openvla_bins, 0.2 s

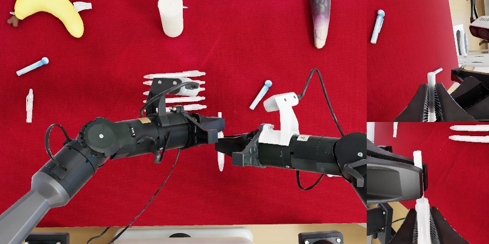R 74 39 642, -81 -6 59, 59 -15 79, 10. L 59 3 634, 84 -13 53, 55 12 -83, 5. Camera 853, -1 -5 -100

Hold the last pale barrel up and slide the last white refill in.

128 127 128 129 129 128 0 128 123 127 129 128 128 0
